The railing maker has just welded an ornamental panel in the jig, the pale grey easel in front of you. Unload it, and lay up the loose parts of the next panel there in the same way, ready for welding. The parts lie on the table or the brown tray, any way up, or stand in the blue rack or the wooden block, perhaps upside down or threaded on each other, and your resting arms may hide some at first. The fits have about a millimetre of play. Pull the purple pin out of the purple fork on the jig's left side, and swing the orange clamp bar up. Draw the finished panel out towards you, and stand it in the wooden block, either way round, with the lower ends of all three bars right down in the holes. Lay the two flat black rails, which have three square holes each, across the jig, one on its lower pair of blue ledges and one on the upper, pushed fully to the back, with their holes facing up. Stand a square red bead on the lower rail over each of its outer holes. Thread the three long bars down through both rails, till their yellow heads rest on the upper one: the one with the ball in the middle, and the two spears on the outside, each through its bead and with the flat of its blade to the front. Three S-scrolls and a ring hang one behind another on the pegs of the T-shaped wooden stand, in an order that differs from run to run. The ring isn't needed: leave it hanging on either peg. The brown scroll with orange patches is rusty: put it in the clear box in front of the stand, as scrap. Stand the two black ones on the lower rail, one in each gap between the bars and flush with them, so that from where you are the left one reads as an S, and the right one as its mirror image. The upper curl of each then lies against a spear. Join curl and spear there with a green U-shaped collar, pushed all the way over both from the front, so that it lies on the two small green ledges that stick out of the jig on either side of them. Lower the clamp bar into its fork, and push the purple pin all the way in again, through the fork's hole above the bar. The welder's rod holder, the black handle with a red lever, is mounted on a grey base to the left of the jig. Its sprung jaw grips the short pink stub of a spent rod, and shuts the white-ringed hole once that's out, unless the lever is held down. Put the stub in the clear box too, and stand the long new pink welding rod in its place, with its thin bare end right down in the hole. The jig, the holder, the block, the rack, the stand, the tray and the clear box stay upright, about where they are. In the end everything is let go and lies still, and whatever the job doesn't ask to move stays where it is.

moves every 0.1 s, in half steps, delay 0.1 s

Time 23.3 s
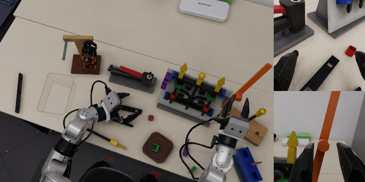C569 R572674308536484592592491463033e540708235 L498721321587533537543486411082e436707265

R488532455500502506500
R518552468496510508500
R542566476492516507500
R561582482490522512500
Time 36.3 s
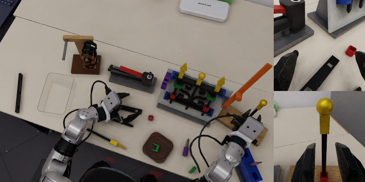C569 R594701308561516578579494439029e541706238 L498721321587534537543486411082e436707265

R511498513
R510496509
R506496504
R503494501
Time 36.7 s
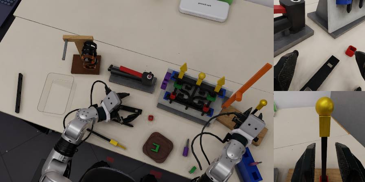C569 R595701309561516578579494439029e541706240 L498721321587534537543486411082e436707265

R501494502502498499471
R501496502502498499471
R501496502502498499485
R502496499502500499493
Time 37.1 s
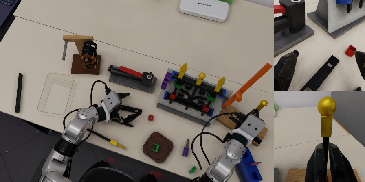C569 R595701309561516578579494440008e541706239 L498721321587534537543486411082e436707265

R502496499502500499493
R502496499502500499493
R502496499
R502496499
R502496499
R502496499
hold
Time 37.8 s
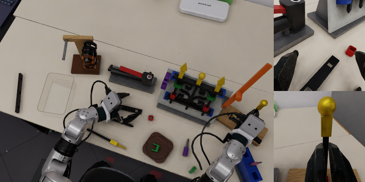C569 R595701309560515578580494440008e541706239 L498721321587534537543486411082e436707265

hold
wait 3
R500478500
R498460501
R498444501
